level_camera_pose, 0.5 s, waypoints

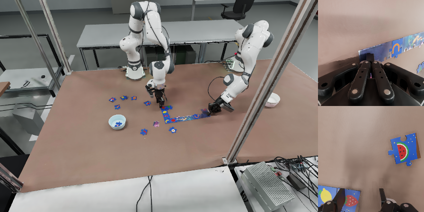R 4 958 1052, 0 100 0, -39 0 92, 58. L 377 971 959, -56 82 -8, -81 -57 -11, 0. Camera 987, 0 68 73, 100 0 0
R501740513500600500461500592058 L594743490444582492419443489000

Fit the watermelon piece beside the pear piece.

R484739521500600499447500585065 L594744490444582492418443488000
